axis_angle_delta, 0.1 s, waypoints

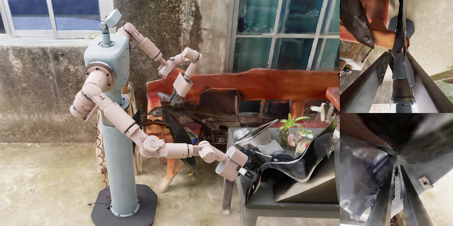R 773 -326 39, 75 15 -64, -49 -53 -69, 5. L 320 173 132, -47 -18 -87, 36 -93 0, 30. Camera 504 -1619 1283, -9 82 -56, 99 11 0

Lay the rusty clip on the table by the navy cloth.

right position: 0.1 0.2 0.0; rotation: 0.75 0.62 0.22 0.3; gripper: 0.2
left position: -0.3 -0.2 -0.1; rotation: -0.29 0.30 -0.91 0.5; gripper: 3.0
